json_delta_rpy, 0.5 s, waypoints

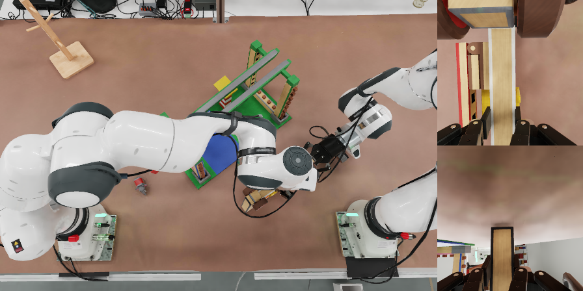R 183 -294 56, -51 77 -39, -84 -54 2, 32. L 108 -177 113, 3 -5 -100, -84 -55 0, 32. Camera -87 15 1036, 35 1 -94, -1 -100 -1

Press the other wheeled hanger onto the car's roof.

{"right": {"position": {"x": -3.3, "y": 4.9, "z": -4.3}, "rotation": {"roll": 0.0, "pitch": -0.1, "yaw": 0.1}, "grip": 0.00}, "left": {"position": {"x": 0.5, "y": 0.7, "z": -0.2}, "rotation": {"roll": -0.5, "pitch": -0.4, "yaw": 0.1}, "grip": 0.00}}
